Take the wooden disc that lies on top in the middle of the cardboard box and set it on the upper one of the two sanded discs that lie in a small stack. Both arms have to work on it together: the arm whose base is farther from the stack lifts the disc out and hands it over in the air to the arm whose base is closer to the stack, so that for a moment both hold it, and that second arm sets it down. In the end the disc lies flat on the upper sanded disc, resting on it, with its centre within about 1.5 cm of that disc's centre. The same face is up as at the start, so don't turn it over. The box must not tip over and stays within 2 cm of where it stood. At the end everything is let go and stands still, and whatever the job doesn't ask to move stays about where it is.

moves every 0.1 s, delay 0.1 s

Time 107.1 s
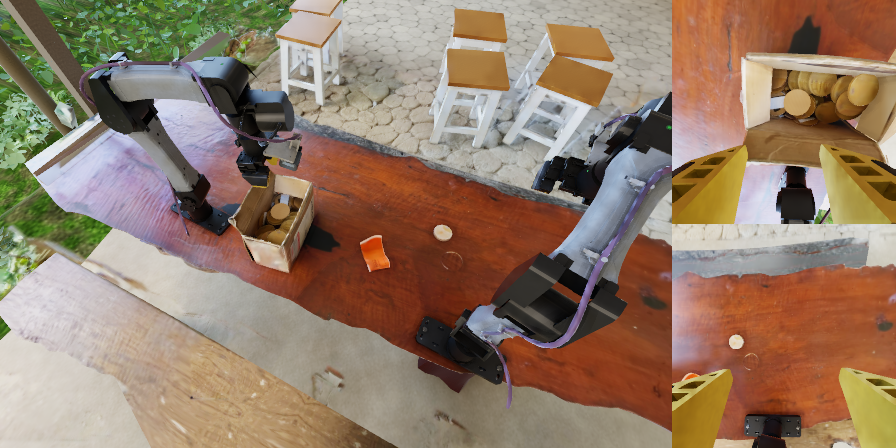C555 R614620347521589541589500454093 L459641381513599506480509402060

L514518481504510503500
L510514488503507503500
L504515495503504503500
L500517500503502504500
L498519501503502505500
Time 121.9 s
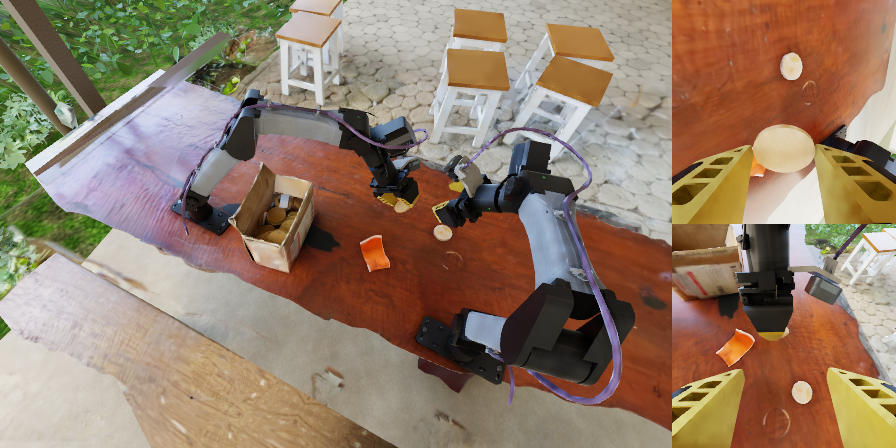C555 R561642364445564553561487579071 L544662376552581473561442446050

R492500497501495503500 L513476492495501492500
R492499497501496503500 L512477492495501492500
R493499498501496503500 L511478492495502492500
R494499498500497503500 L509480493496502493500
R496499498500498502500 L507484494497502495500
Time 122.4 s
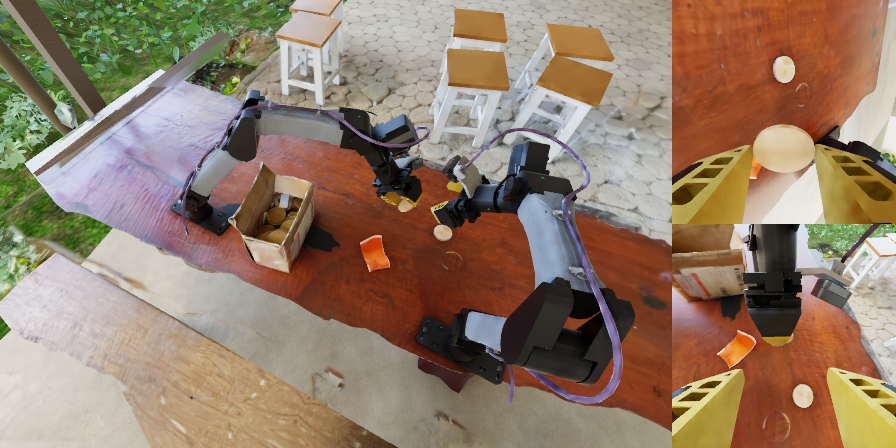C555 R560642364442563552559487580071 L546659375555578471560439448050

R497500499 L504490496498501497500
R498501499 L501497498
L499502499
L498504500
L498504500
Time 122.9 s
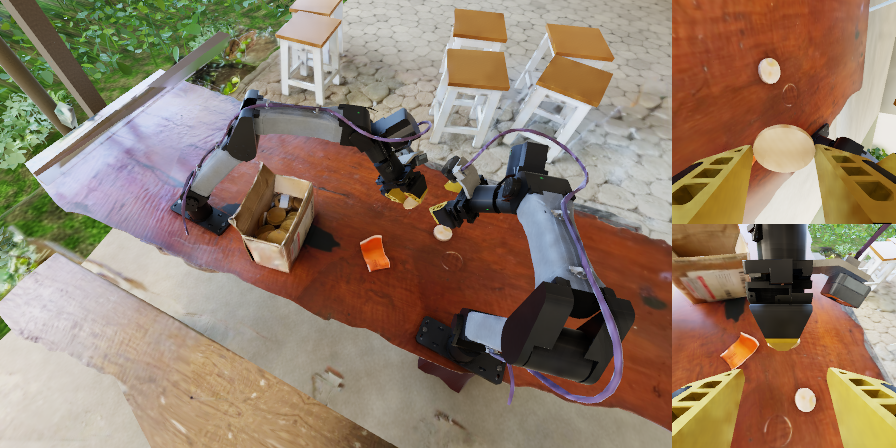C555 R558642364440562552557488581071 L548655374558575469556435449050

L498504500
L498504500
L498504500
L498504500
L498503500
L499502500
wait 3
R497505503500500501500
R492510506
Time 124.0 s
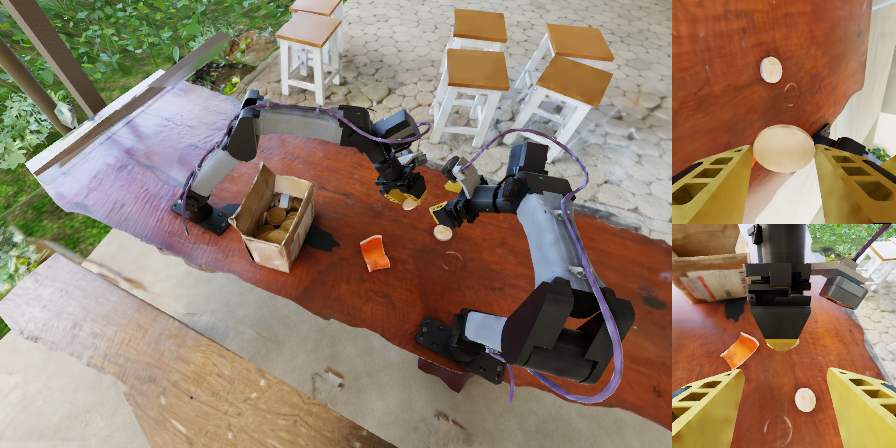C555 R558642364440562551557488581071 L547656374558575469557435449050

R486518512502500502500
R483521518503501503500
R490514517503503502500
R494510521504504501500
R495506522505505500500
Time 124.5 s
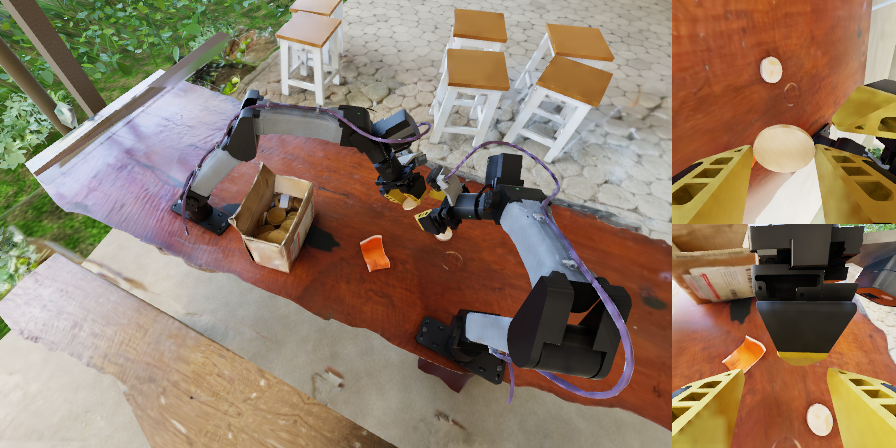C555 R551650365436560548555491583071 L547656374558575469557435449050

R495508518504504500500
R496508517503504500500
R499506516503504499500
R499505516502504499500
R500503513502504499500
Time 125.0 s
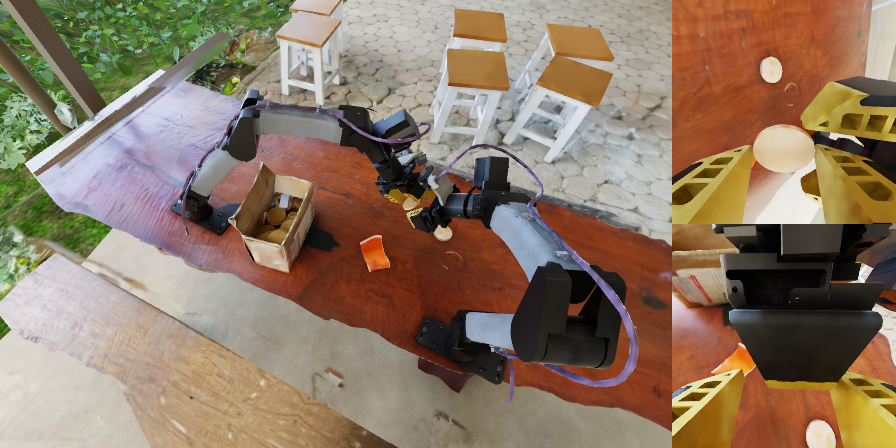C555 R548654369436558550555490583071 L547656374558575469557435449050

R500503512502504499500
R500504511502503499500
R500505511501503498500
R500506511501503498500
R500504510502503498500
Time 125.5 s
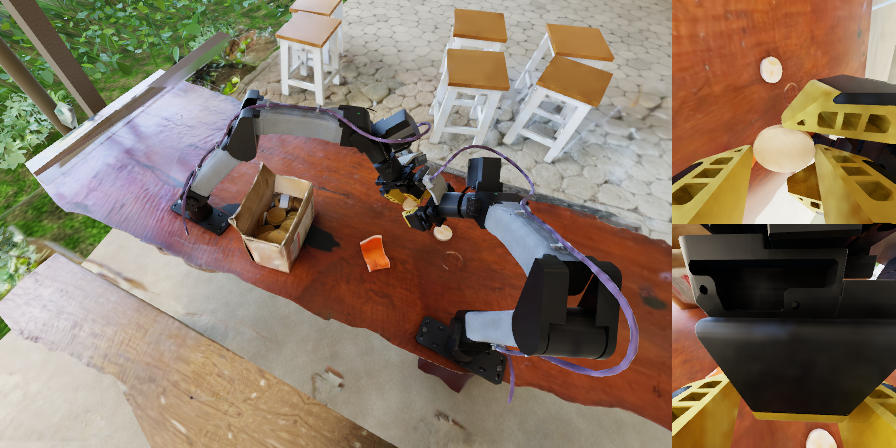C555 R546656372436558550555490583071 L547656374558575469557435449050

R502502509502504499500
R504500508502504499500
R504499507501504499500
R504499506501503499500
R504500506501503499500
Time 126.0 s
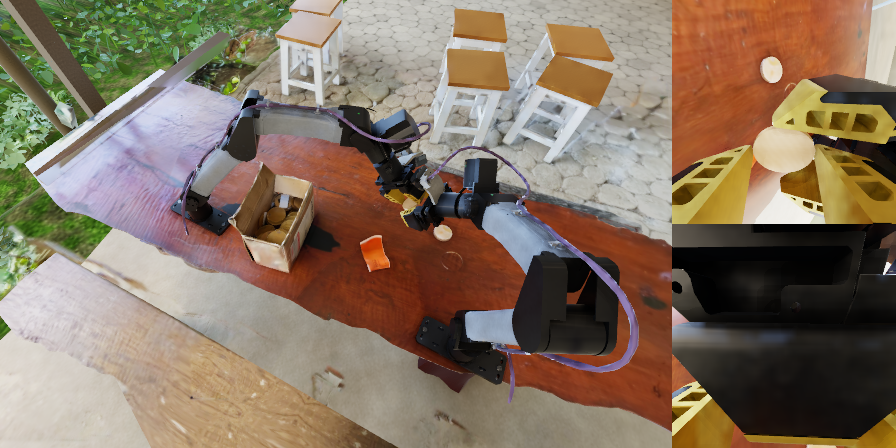C555 R545657372436558551556489582071 L547656374558576469557436449050

R503499505
R503500504
R502499502
hold
hold
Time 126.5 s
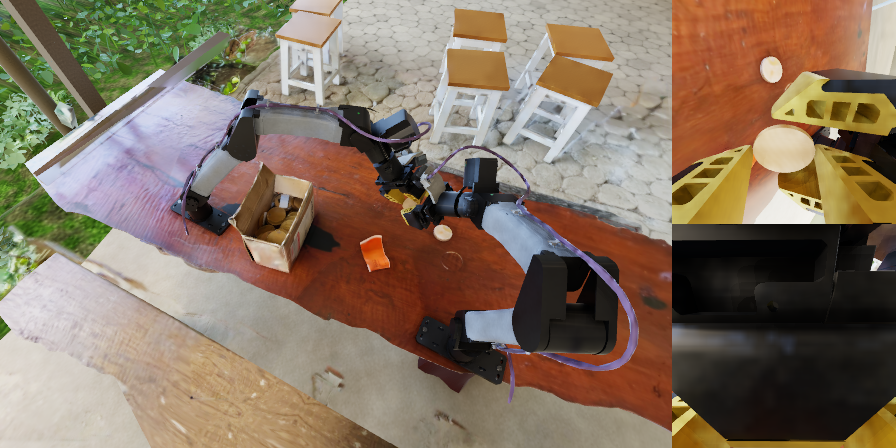C555 R546657374438558553558488581071 L547656374558576469557435449050

R500499500500500500495
R500499500500500500495
R500499500500500500494
R500499500500500500494
R500499500500500500494
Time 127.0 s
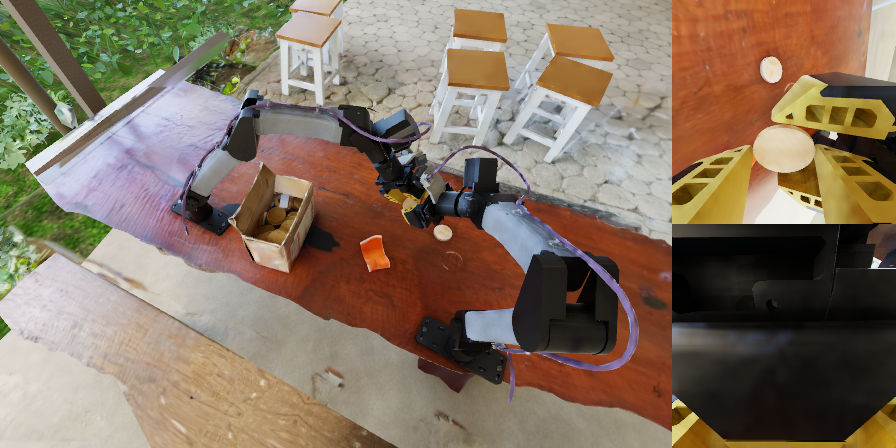C555 R546657374438558553558488581064 L547656374558575469557435449050

R500499500500500500494
R500499500500500500494
R500499500500500500494
R500500500500500500494
R500499500500500500494
